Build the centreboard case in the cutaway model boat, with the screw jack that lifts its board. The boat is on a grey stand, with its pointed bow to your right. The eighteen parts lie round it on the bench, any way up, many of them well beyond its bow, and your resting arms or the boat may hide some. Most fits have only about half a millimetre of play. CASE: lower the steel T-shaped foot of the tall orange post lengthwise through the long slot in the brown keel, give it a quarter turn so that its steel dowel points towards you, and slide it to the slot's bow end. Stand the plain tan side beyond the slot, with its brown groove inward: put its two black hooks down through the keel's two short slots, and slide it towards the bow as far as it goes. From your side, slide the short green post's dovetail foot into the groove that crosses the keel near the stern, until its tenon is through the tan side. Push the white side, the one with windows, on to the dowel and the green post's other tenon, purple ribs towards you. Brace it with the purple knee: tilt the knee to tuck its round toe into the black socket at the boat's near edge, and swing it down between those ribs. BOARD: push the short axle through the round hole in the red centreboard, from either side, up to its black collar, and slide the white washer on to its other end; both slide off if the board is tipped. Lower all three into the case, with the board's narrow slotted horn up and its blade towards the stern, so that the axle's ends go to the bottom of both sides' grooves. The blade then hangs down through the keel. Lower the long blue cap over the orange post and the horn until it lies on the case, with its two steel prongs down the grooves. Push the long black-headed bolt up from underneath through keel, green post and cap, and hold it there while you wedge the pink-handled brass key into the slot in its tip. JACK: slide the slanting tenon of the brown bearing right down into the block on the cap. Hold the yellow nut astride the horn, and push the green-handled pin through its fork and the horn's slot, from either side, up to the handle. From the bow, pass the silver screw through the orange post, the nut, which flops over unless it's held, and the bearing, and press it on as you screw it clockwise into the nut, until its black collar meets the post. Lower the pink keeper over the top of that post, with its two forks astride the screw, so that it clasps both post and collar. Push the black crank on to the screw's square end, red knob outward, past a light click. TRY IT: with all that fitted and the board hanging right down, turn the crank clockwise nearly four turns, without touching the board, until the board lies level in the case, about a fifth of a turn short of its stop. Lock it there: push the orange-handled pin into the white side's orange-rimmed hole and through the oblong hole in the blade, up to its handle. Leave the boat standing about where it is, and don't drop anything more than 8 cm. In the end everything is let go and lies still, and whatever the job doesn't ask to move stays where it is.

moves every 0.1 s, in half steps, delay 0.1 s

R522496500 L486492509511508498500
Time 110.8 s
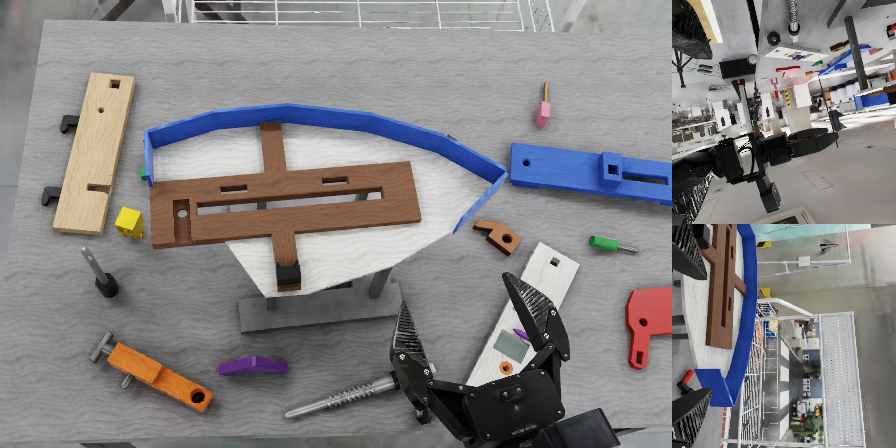C565 R540660310471507595596500529102e568641162 L508678253594500533507402480101e443646162

R546494503 L472484517519514496500
R575492505e573492505 L457478530527522497500
R586490507e591486506 L450472537531528496500e380520586
R593492507489498496500 L437468548534532503500e371514611
R597496505479498494500 L433466550531536508500
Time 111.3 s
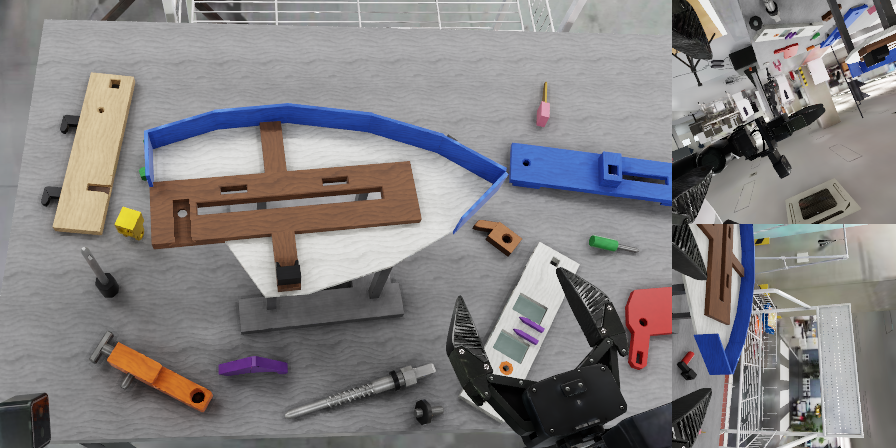C565 R555658311470509595595502530102e580639164 L498672259598492515498408460101e425649176

R587488505473496490500e597466516 L433464558527534516500
R573490505467496491500e604466529 L435468560522530523500
R566490505465494491500 L439472557514524529500
R568490506467494491500 L444476556509518535500
R572488509469494490500 L451478551507512538500
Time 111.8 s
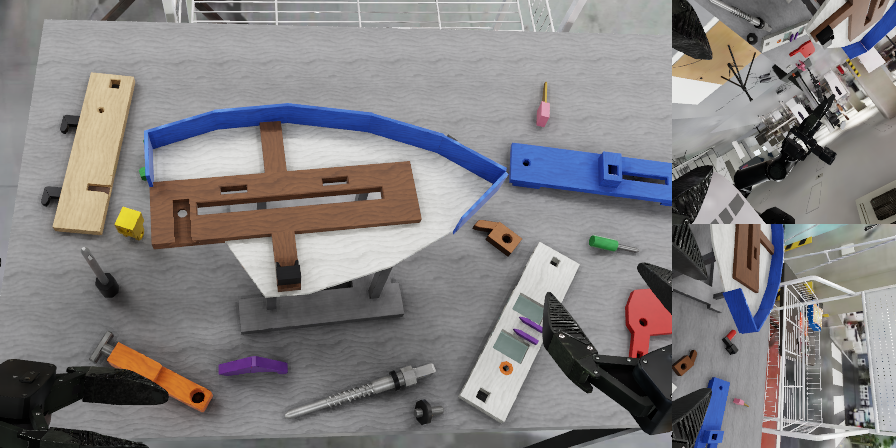C565 R575659311467538587594507533102e601633171 L481665272599510488502417445101e402646204

R572490509467496489500 L453480550505506538500
R576490509467498491500 L460482545504502540500
R576490509467496491500 L460486545504498542500e462444568
R576494509467496491500 L465486542502492539500e443414560
R573494511467498493500 L461488541500488539500
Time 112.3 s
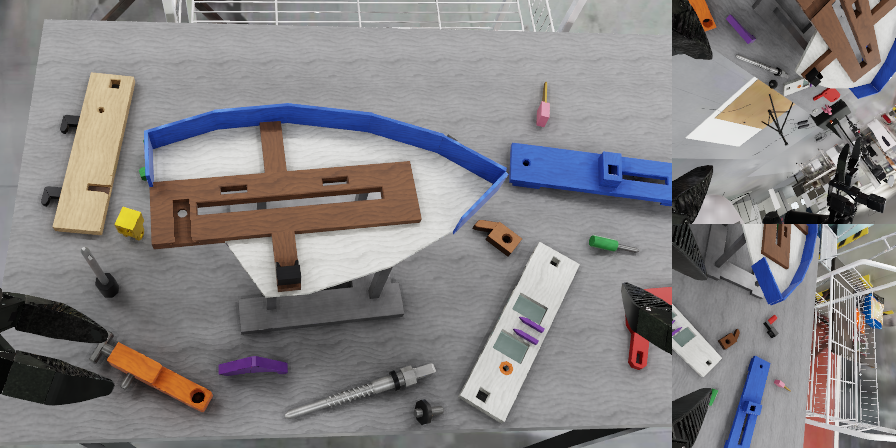C565 R592658312467566568593511535102e621625191 L470661283589544487529424443101e392633224

R572496509465498493500 L461490539498484538500e450398547
R572496507465496493500e556390577 L461490541498482540500e463408543
R568498506465496493500e542382572 L461496541496478540500e472414537
R569504504463498492500 L463496541496474540500e476412528
R563504501463498492500 L461500539494470540500
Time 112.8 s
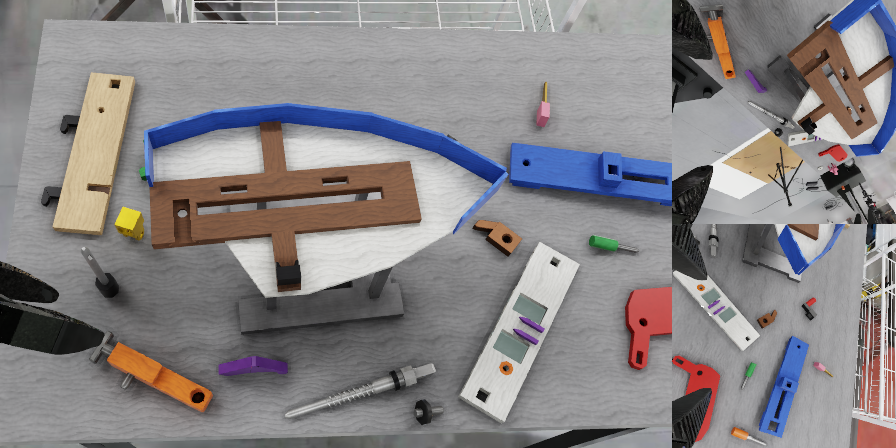C565 R609658313469585542592516535102e635602213 L462660293571571499561438450101e382613233

R563504501463498492500 L462504535492470537500
R557506499465496493500 L465508534493468535500
R553506499467498493500 L467510534493464533500
R544506497471498492500 L471512531492464531500
R537504499475498493500 L471514531490462529500
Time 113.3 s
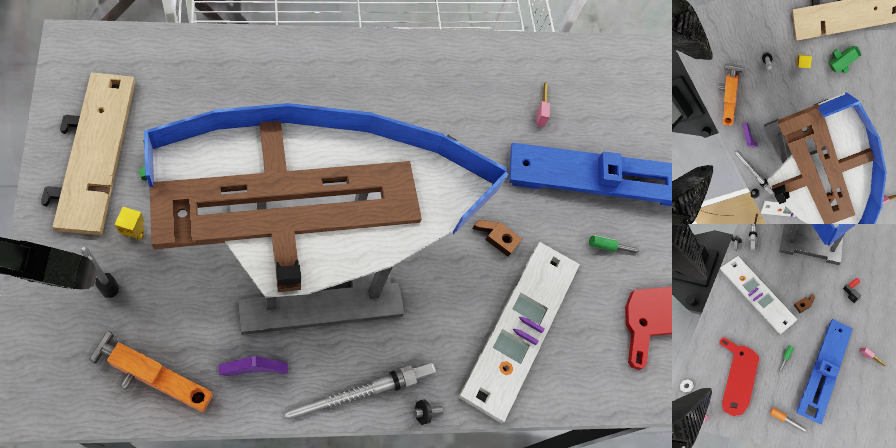C565 R622658313473596513592521533102e634582233 L452662304541590512590462478101e379600237

R520504500486500497500 L478514528491464523500
R510504500 L481514525492468519500
R503504496 L492508511496484509500
hold
hold
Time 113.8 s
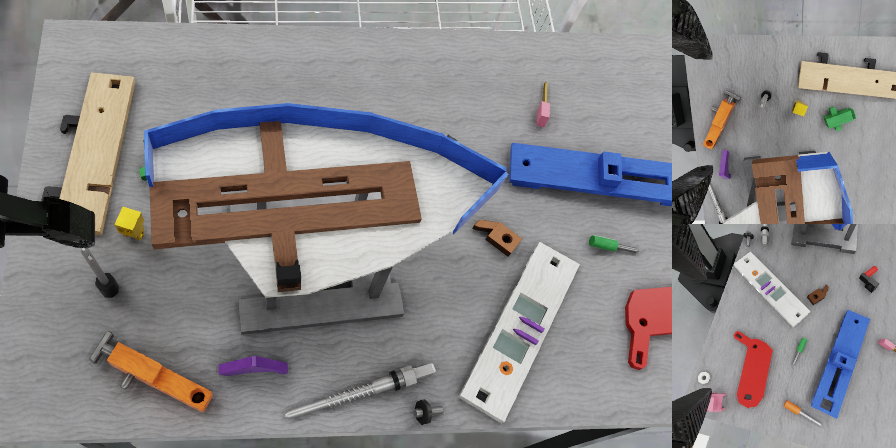C565 R626658313475597504592522532102e632578239 L446664310523596515597477504101e380599239

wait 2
R480500498505496503500
R458500494513490507500
R436498491516488509460
R426496491518486510460
R440494492515488507460
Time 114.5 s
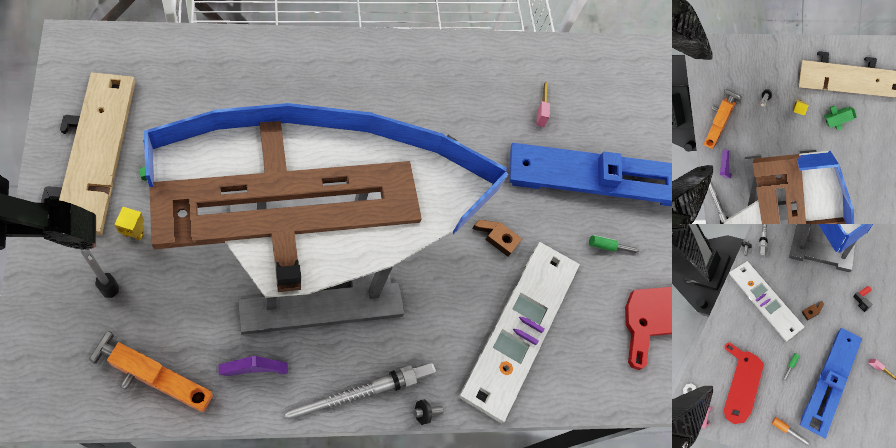C565 R617659311470595511589524539092e634583233 L447664309523596515597477504101e380599239

R442496492515488507460
R432496492516488509475
R425498489516488509485
R452496494511490506494
R452498494511490506500
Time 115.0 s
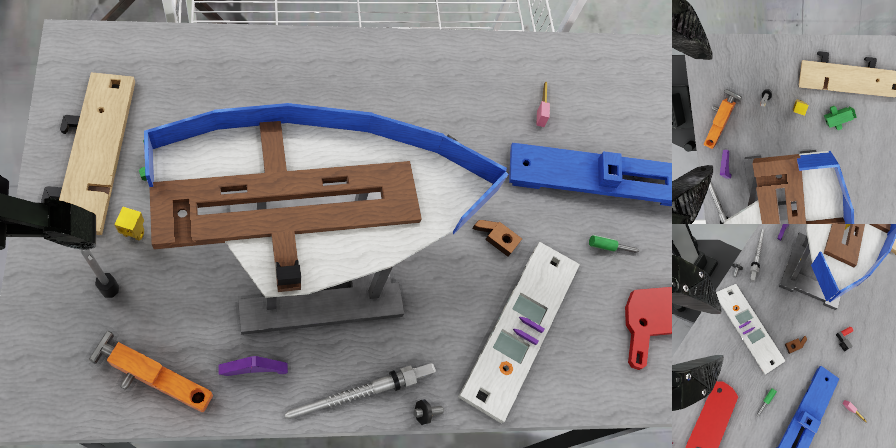C565 R601659309462590519583524551044e636590224 L447664309523596515597477504101e380599239

R438500493515490507500
R425502487515488507500
R451500492509492504500
R451502490509492506500
R439504490513490507500
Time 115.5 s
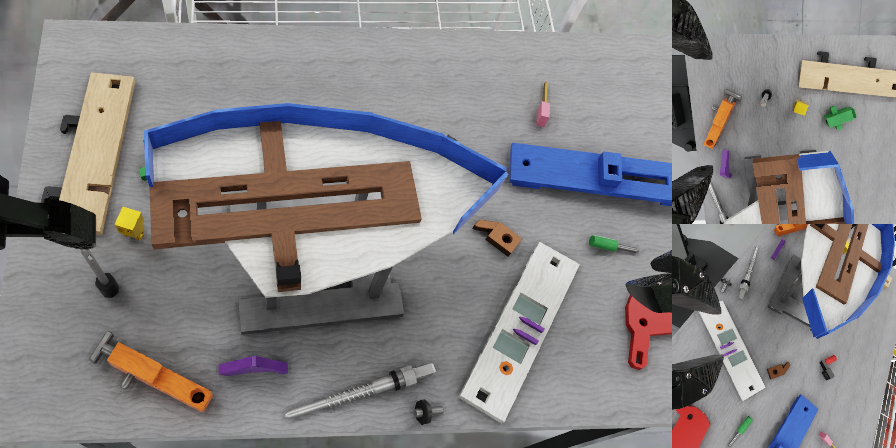C565 R587659307456586526577522559043e636595218 L447664309523596515597477504101e380599239

R426508485514488509500
R451504490509492506500
R451506488509492506500
R437506489513492507500
R426512483513490507500
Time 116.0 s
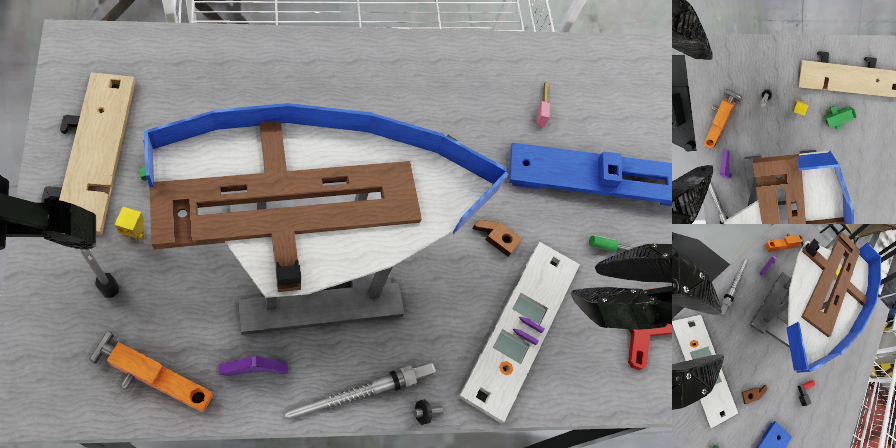C565 R572660305448580531571519568043e635600214 L447664309523596515597477504101e380599239

R451508488507492506500
R451510488507492506500
R439510490511490506500
R426514481513488507500
R454510486509494504500
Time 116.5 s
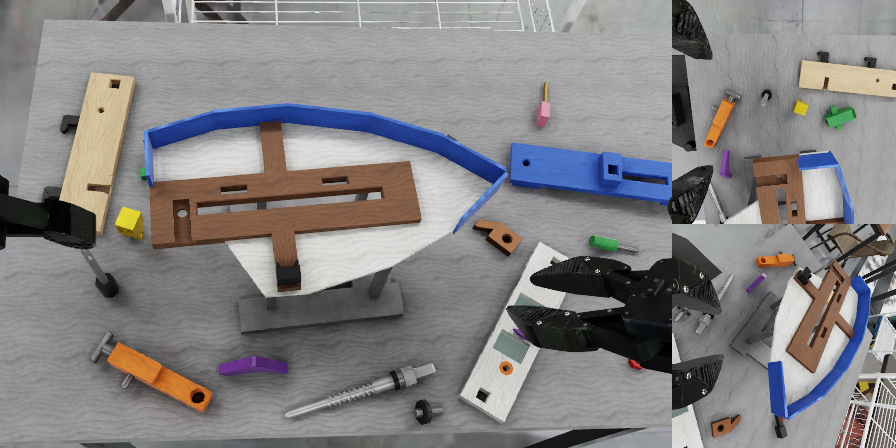C565 R557662302442573535564516575043e635604211 L447664309523596515597477504101e380599239

R452512484507492506500
R441514490511490506500
R428520481511490508500
R452514486507494506500
R454516485507492504500
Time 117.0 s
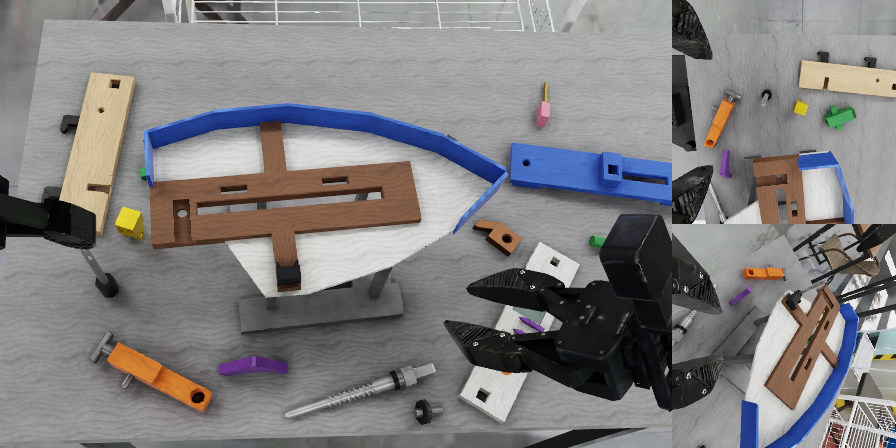C565 R542665299435566537558512580043e634605211 L447664309523596515597477504101e380599239

R441520490511490504500
R428524481511488508500
R456518487507492506500
R460522488505494503500
R451522492509494504500
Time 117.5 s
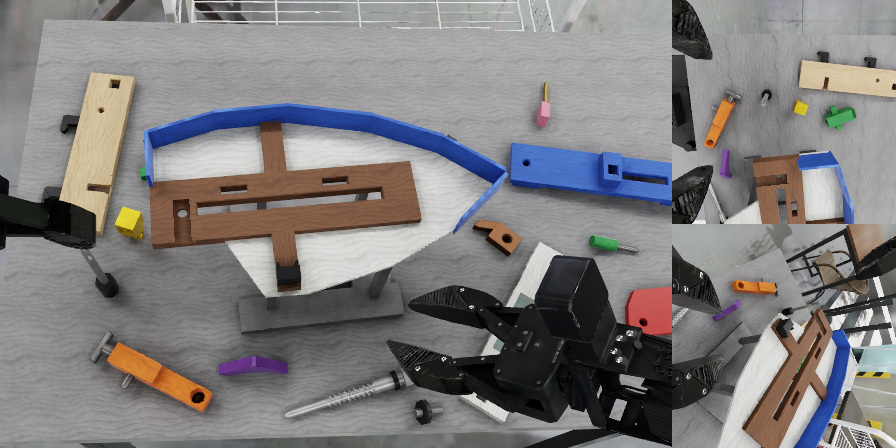C565 R528669297429559538552507585043e635603217 L447664309523596515597477504101e380599239

R466522487505494503500
R453516490507492506500
R466510497507494504500
R457520491505496505500
R448528494507496504500
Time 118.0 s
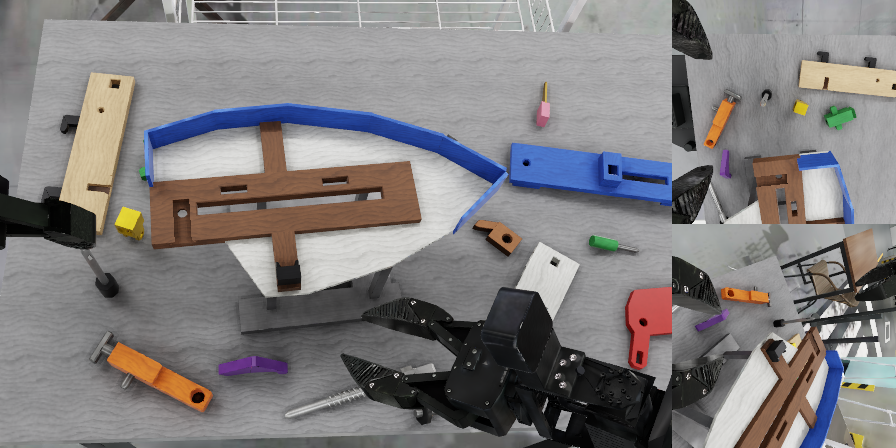C565 R518674295425554538547503588043e631614219 L447664309523596515597477504101e380599239

R436534485507494506500
R459522492505496503500
R459526490
R451534492
R440540486
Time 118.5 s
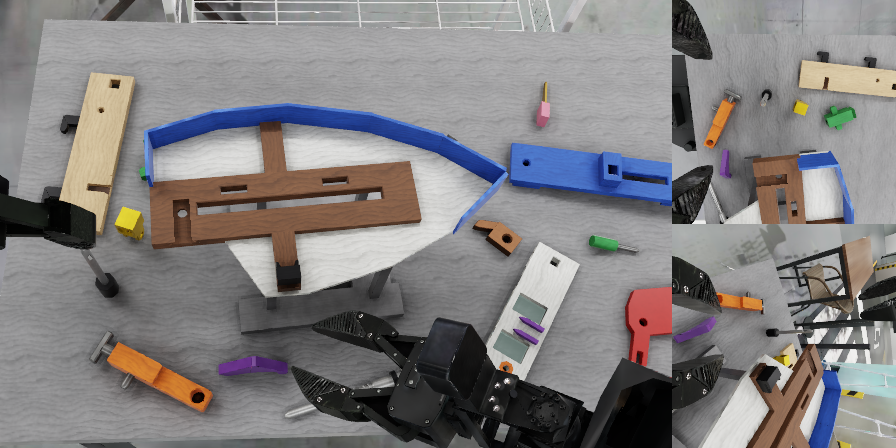C565 R505681292423550538544499590043e623629217 L447664309523596515597477504101e380599239

R463528492
R463530492
R456542495
R446550487
R467534493
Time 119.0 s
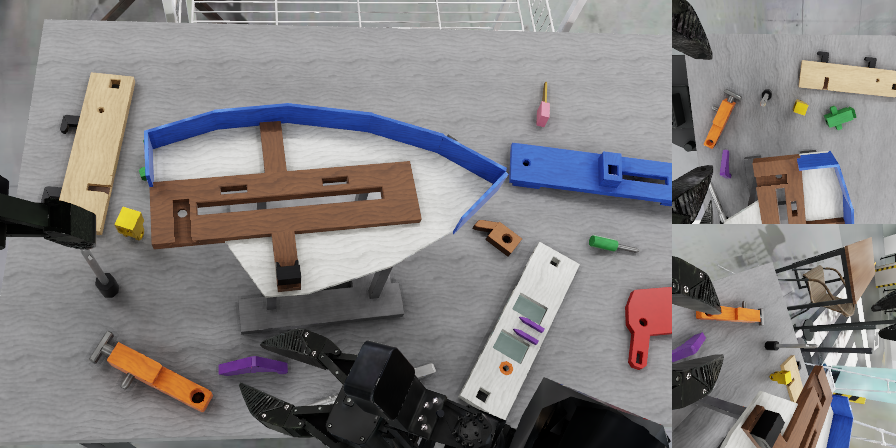C565 R492690290422550538544500590043e613641218 L447664309523596515597477504101e380599239

R467536493
R460548496
R449556488
R471538494
R474532497
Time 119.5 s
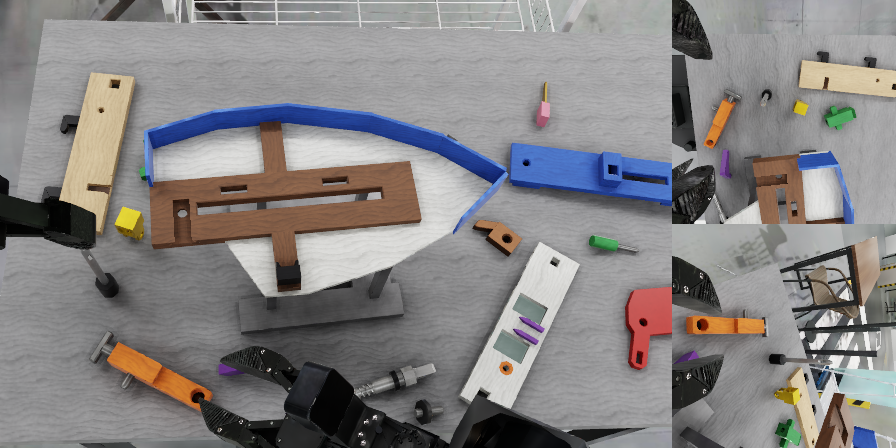C565 R482700288422550538544500590043e603649218 L447664309523596515597477504101e380599239

R473532505
R469532500
R479528502
R485520501
R489514504
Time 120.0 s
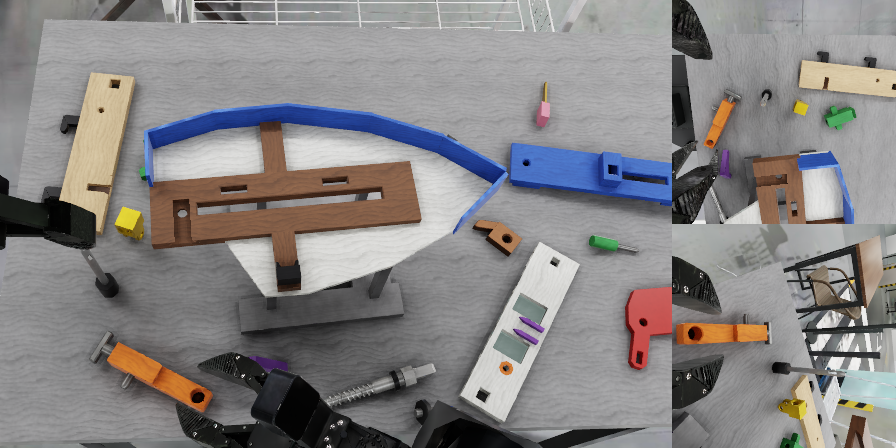C565 R475707288422550538544500590043e596653218 L447664309523596515597477504101e380599239

R489510506
R489510506
R489510506
R489510506
R489510506
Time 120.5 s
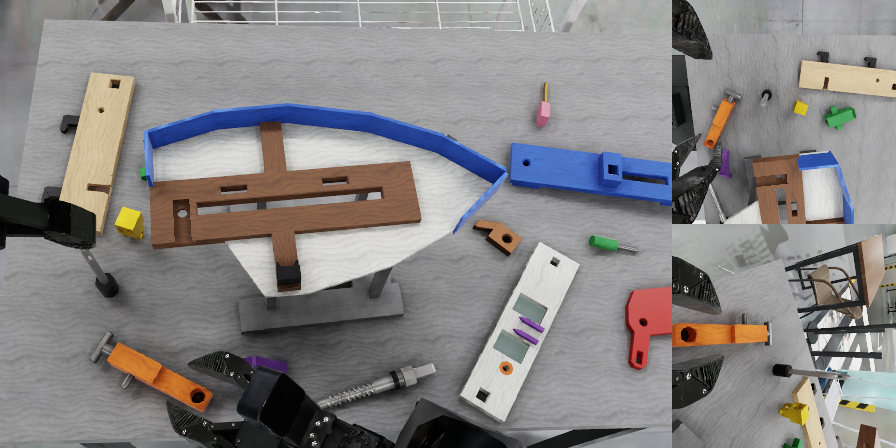C565 R472709289423551538544500590043e593655219 L447664309523596515597477504101e380599239

R491508504
R496504501
hold
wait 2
R486510507502498502500
R473516513
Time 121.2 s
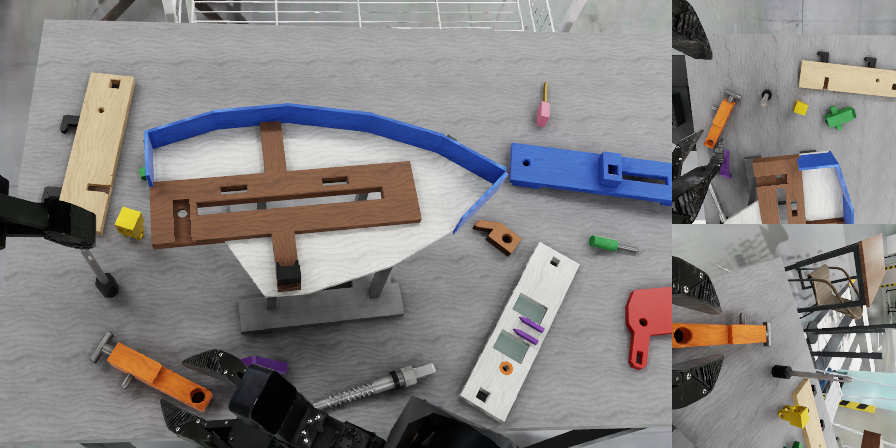C565 R470710290422550538544500590043e591656220 L447664309523596515597477504101e380599239

R468522518502500502500
R463524519
R472524515
R480516510
R493508507
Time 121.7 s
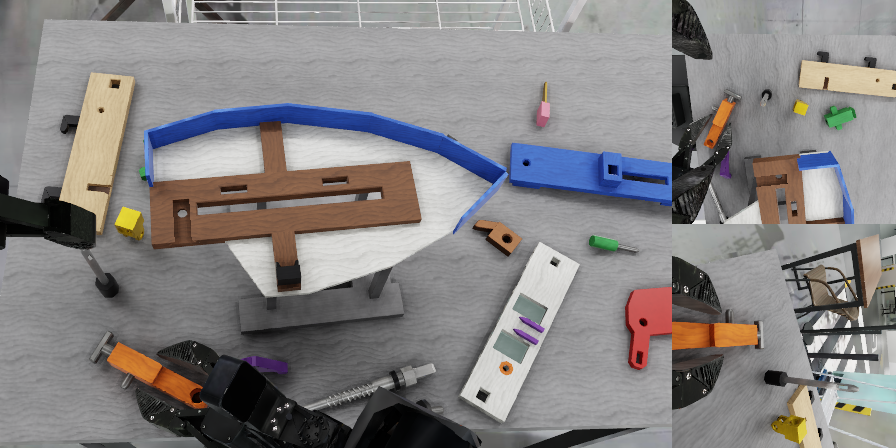C565 R462715294421548538543500590043e583658223 L447664309523596515597477504101e380599239

hold
R500500500500500500460
R500500500500500500460
R502500502500500500466
R500500500500500500476
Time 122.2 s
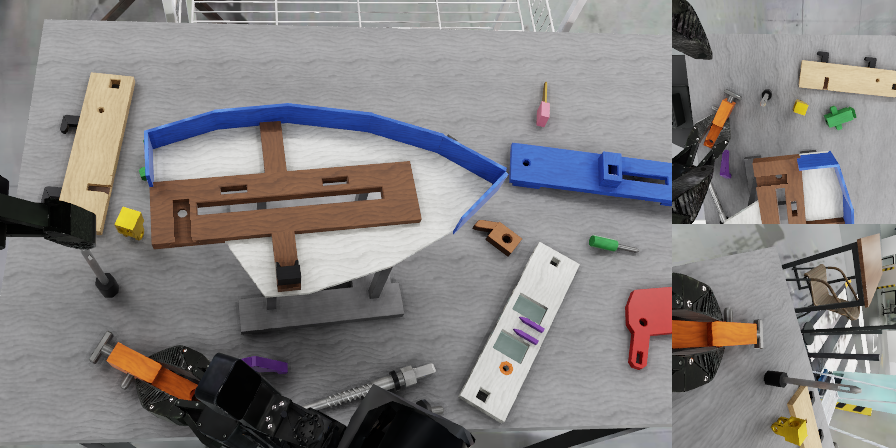C565 R461716294421548538543500590025e582659224 L447664309523596515597477504101e380599239

R500500500500500500476
R500500500500500500476
R500490500
R500480500
R502462502
R503452505
R501446504
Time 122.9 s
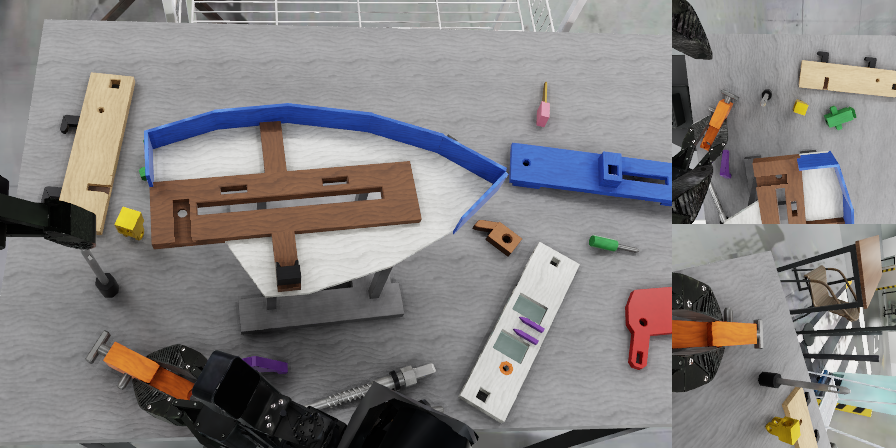C565 R461711293421549538543500590025e583658224 L447664309523596515597477504101e380599239

R501448504
R501468504
R501486504
R504498503
R504500503
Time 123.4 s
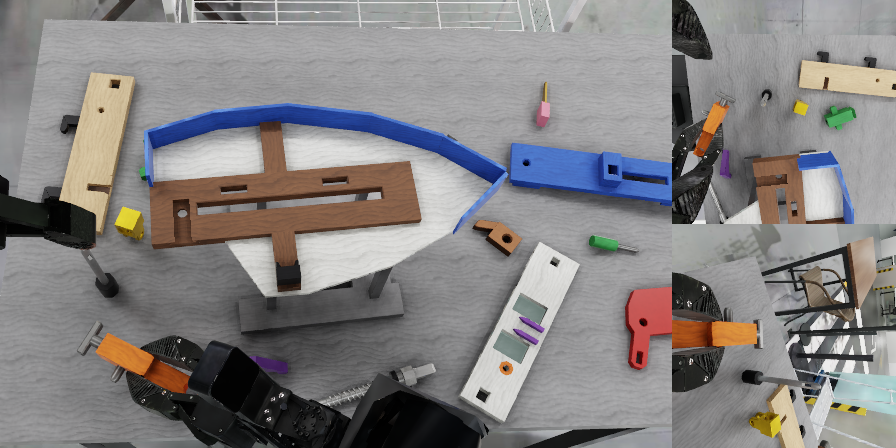C565 R461703294421548538543500590025e584658224 L447664309523596515597477504101e380599239

R503500505
R501500504
R502498502
R502498502
R501498504
R501498504
R502498502
R502498502
R501498504
R522498494 L524500484504506493500
R540498484 L547500469509510486500
R562490476498498500490 L567500450515516478500
R573478472498496502490 L579500443517520475500
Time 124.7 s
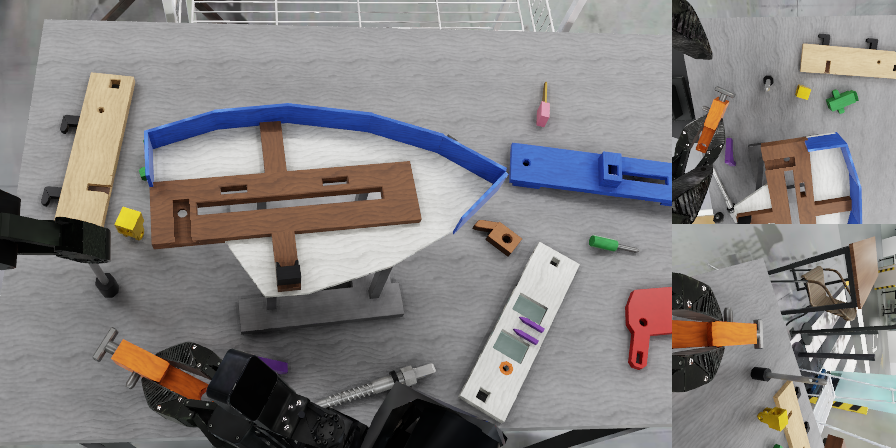C565 R467704291421549537543500590025e590656222 L453664306531593518595469497101e378599235

R579446483494488501490 L585502434518522473500
R576422489488480498490 L590502431518524471500
R575402511492478498490 L588502430516524473500
R574402515492478498490 L585502434515522475500
R578408520497476495490 L573502443515518478500
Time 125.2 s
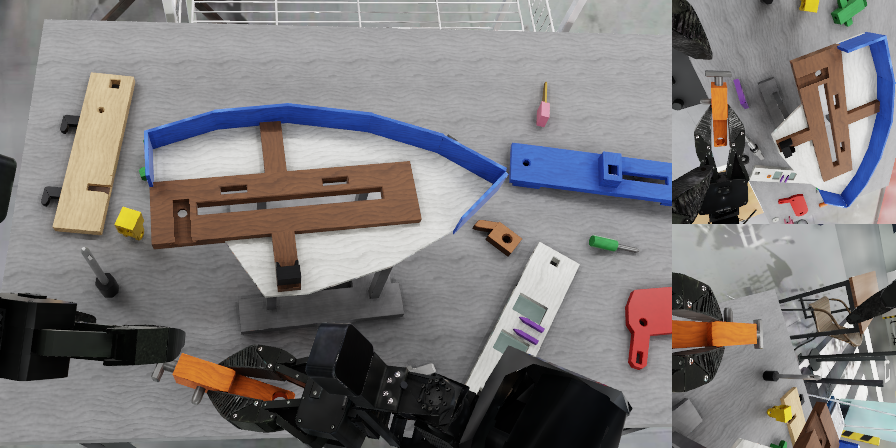C565 R486689286417553519528509595025e608644225 L476664290558578524581449472101e375598225

R578408526502474492490 L559502451510514482500
R579414534514470491490 L530504471504508489500
R577416542525466489490 L509506487
R572432547536464485490
R565440554544464483490
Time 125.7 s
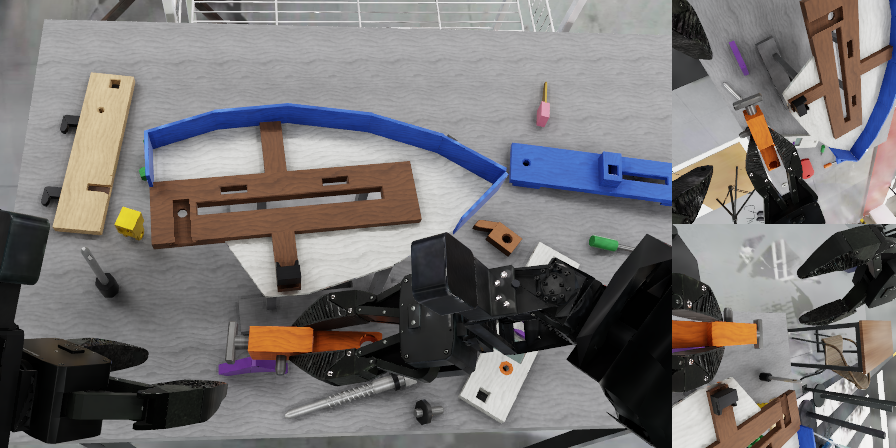C565 R506667292419559501500499600025e621627235 L486664283568569524572442462101e374599222

R552456547547466479490
R541462547550468477490
R534470544548470475490
R532474545546472473490
R525478546547474469490
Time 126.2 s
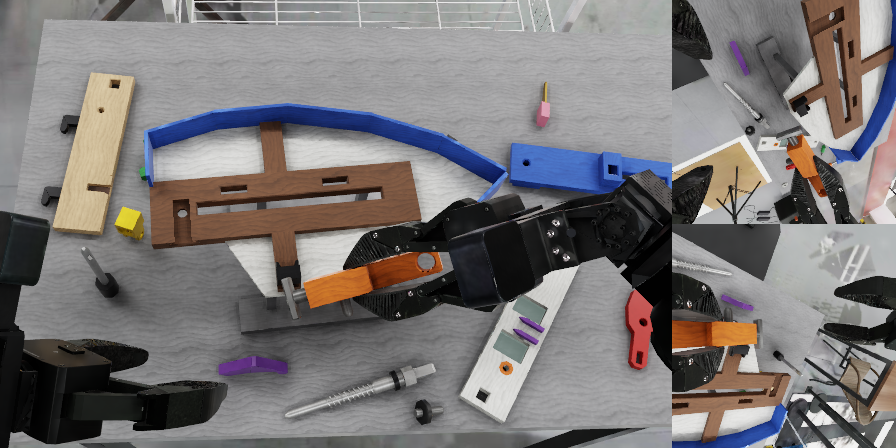C565 R518658304432573506466461586025e625617242 L486664283568569524572442462101e374599221

R523480550548476467490
R513482546546476466490
R511484545544476464490
R507484544541474461490
R505484544537472461490
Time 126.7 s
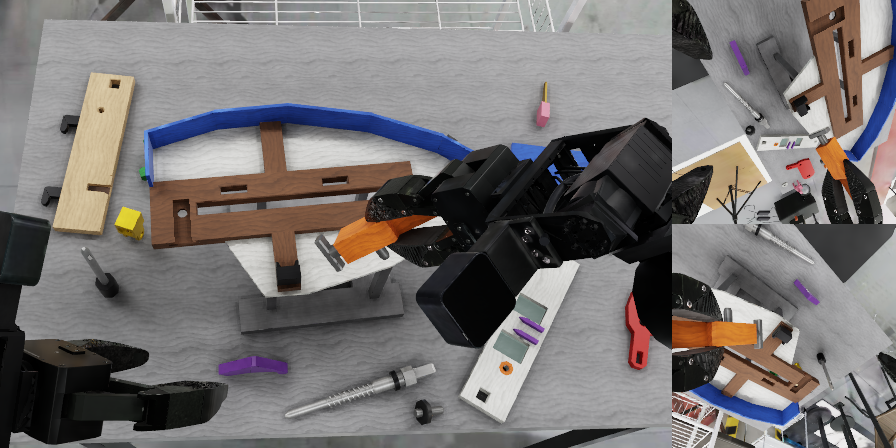C565 R524654316455585527434448555025e621614250 L486664283568569524572442462101e374599222

R503486547535470460490
R501488547531470457490
R497488544527466457490
R495488544523464456490
R496488542521464457490
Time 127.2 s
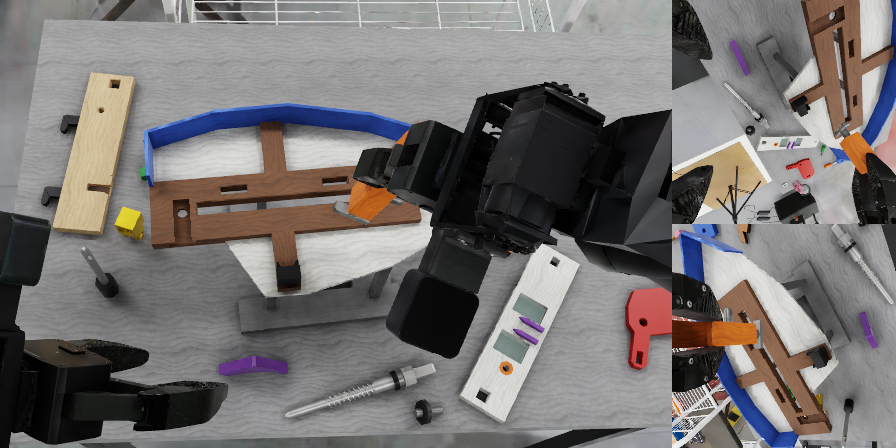C565 R524651327479588542406470517025e612613263 L486664283568569524572442462101e374599222

R492486539517462458490
R494502531513468466490
R494516527511474474490
R497532514505486485490e489484512
R499534506501496494490e499490504
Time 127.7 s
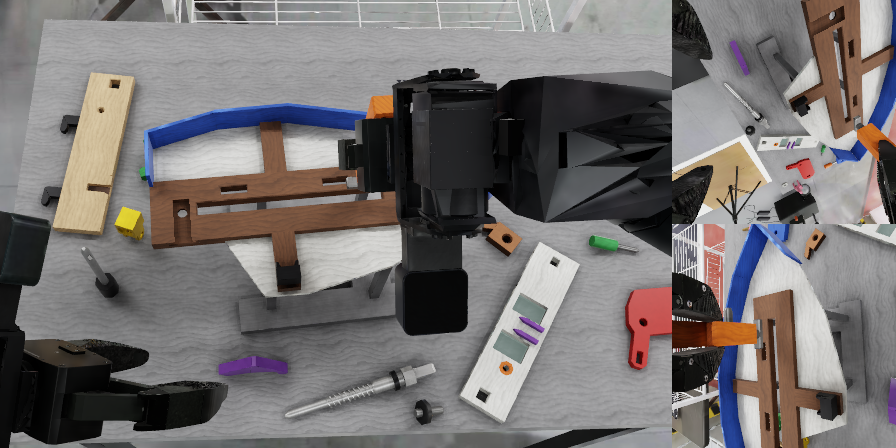C565 R522653335493587549401499487025e602608273 L486664283568569524572442462101e374599222

R504520503
R504506501
hold
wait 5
R500500500498500502490
R500502500497500504490
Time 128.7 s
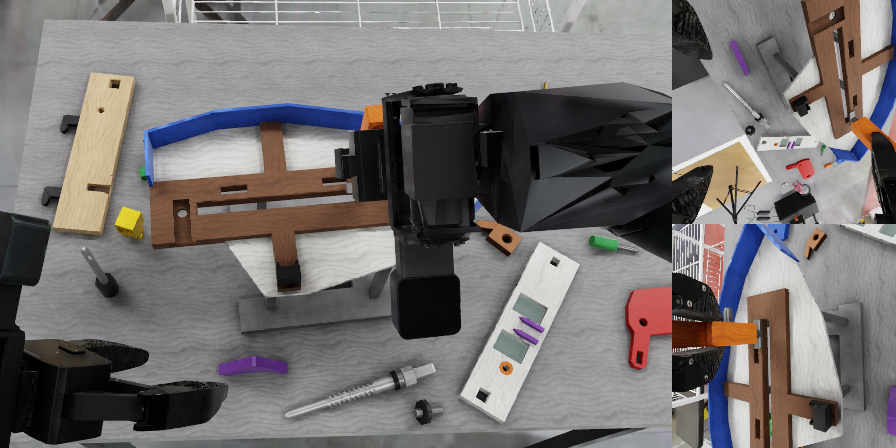C565 R522656335494587549401501486025e602607274 L486664283568569524572442462101e374599222

R502506500
R502508500
R500510498
R500512498
R500512498
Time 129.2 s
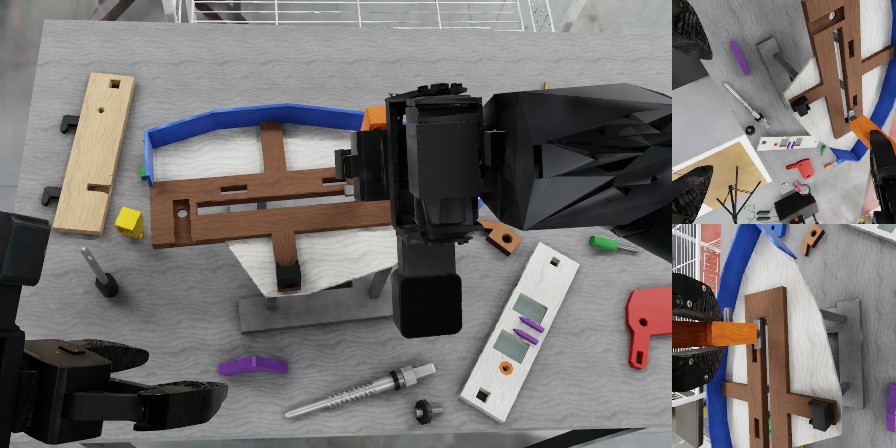C565 R522658335493587549401499486025e603608273 L486664283568569524572442462101e374599222

R500512500e502492500
R500512500e502490500
R502514500
R502512498
R503512496
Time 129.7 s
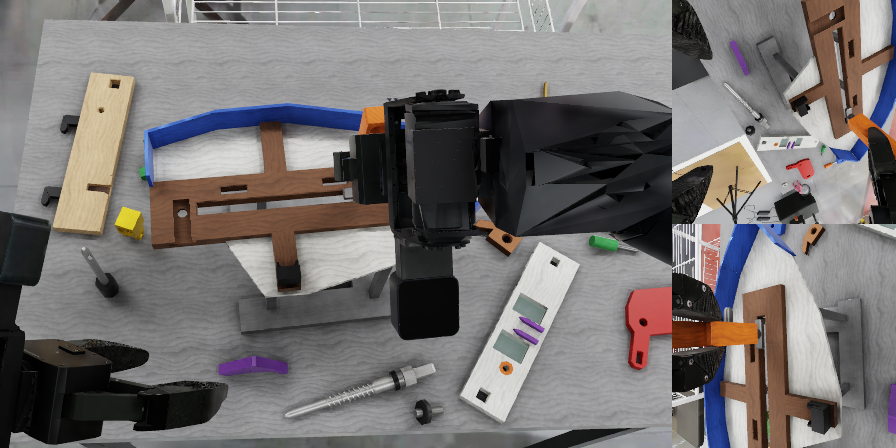C565 R522659336492587549401499486025e603607273 L486664283568569524572442462101e374599222

R501512496
R501512496
R503512495
R503512495
R501512496
R503510496
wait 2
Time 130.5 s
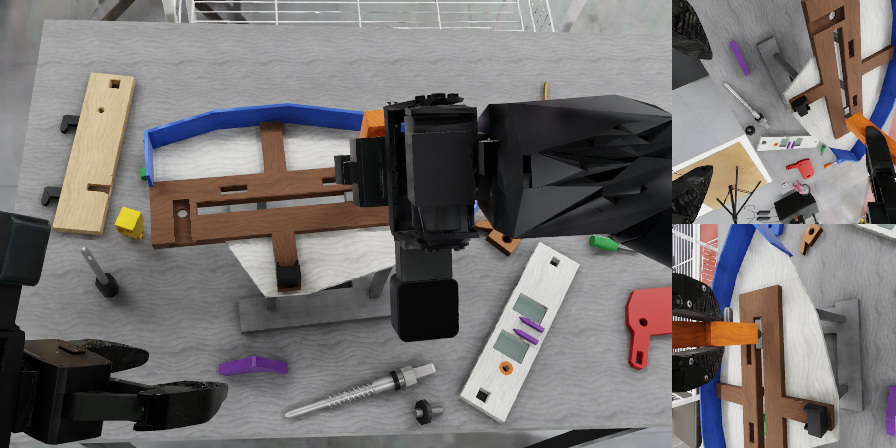C565 R522660335493587549401500486025e603607273 L486664283568569524572442462101e374599222

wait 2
R500508498
R498514498502500500490
R500514498
R500512498504500501490
R500514500
R500512500504500501490
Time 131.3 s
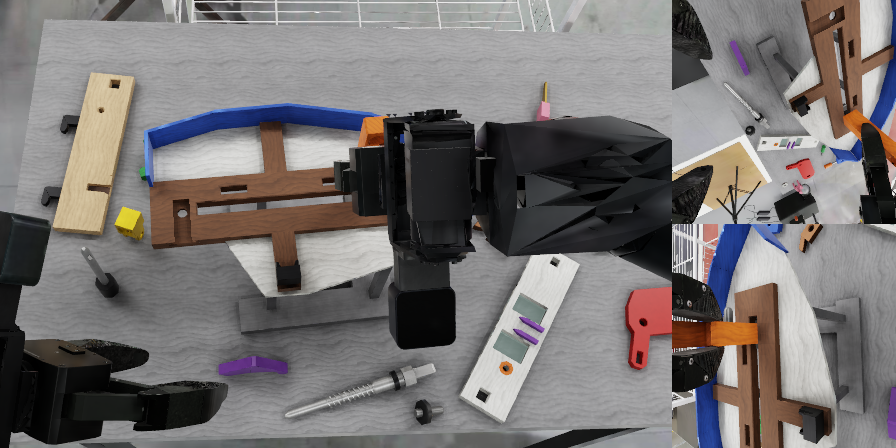C565 R522663335492586551401499486025e604609272 L486664283568569524572442462101e374599222

R500504500
hold
hold
hold
R500500500500510500490
R502500500500518500490
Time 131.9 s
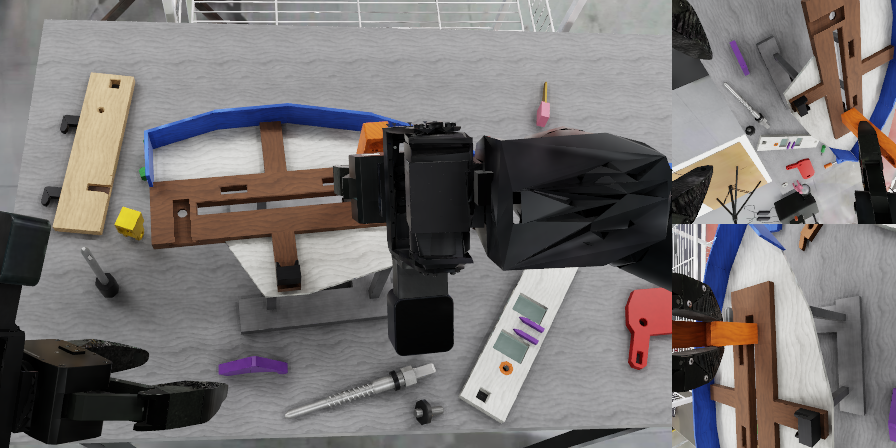C565 R523664335493585552401499488025e604610272 L486664283568569524572442462101e374599222

R498500500500520500490
R498500500500520500490
R498500500500520500490
R498500500500522500490
R498500500500522500490
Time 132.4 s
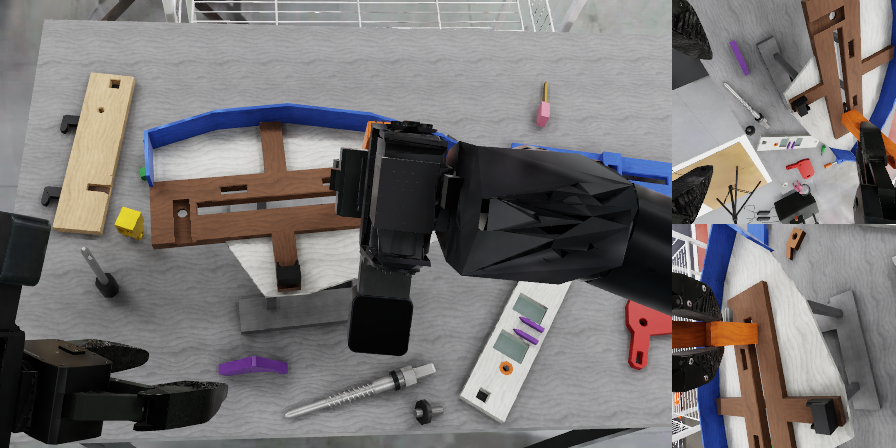C565 R523664335503585552400500507025e600613273 L486664283568569524572442462101e374599222

R498500500500520500490e483494513
R498502500500520500490e485488515
R500500500500520498490
R498500500500520500490
R498500500500520500490
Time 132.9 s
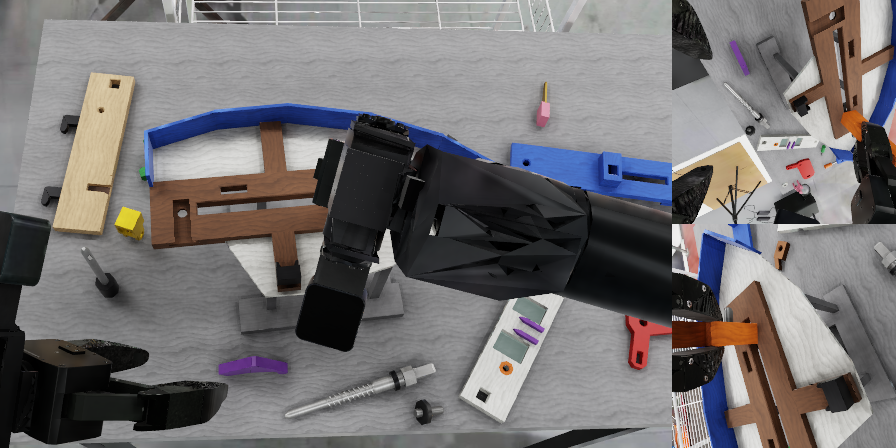C565 R523664335514585551403500526025e596613276 L486664283568569524572442462101e374599222

R500500500500520500490e478488516
R500502500500520500490e480480518
R500500500498520498490
R498500500498520500490
R498500500500522500490
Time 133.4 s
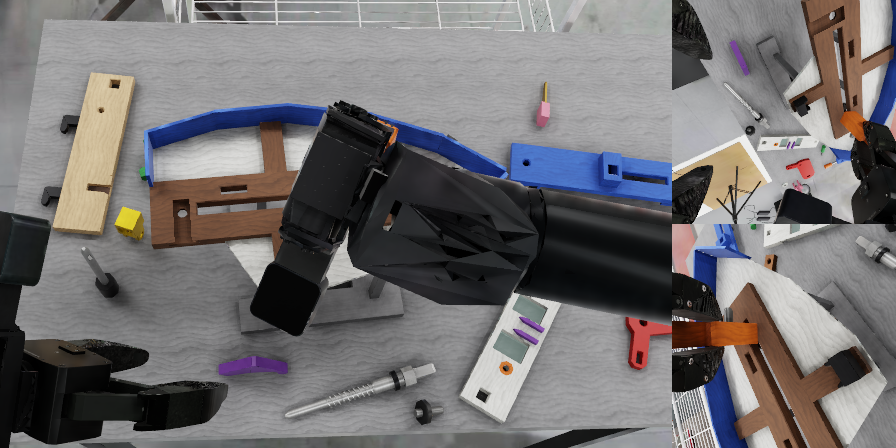C565 R524664335523585547410500544025e590611279 L486664283568569524572442462101e374599222

R500500500500522498490e476440530
R502500500500520498490
R502500500500520498490
R502500500500520498490e467452520
R502500500500520498490
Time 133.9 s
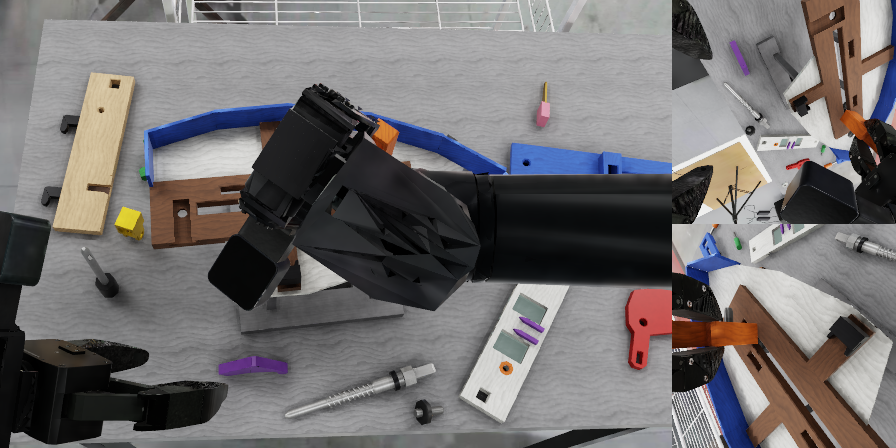C565 R524664335531585541421500561025e584600285 L486664283568569524572442462101e374599222

R502500500500520498490
R502500500498520498490e463462513
R502500500498520498490
R502500498500522498490
R502500498500522498490
